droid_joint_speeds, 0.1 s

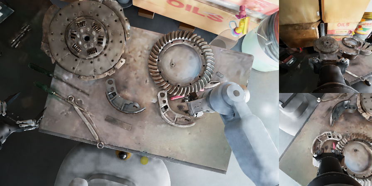R joints -12 41 -37 87 -11 -1 -74, 410 -206 40, -13 23 -96, 86 50 0, 35. L joints 108 -78 -72 -136 -16 33 41, 300 326 212, 79 -22 -58, -27 -96 0, 104. Camera 362 -36 995, 6 2 -100, 25 -97 -1

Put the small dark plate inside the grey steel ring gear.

[-0.02, 0.04, -0.05, -0.06, -0.04, 0.07, 0.06, 0.65, 0.00, 0.00, 0.00, 0.00, 0.00, 0.00, 0.00, 0.00]
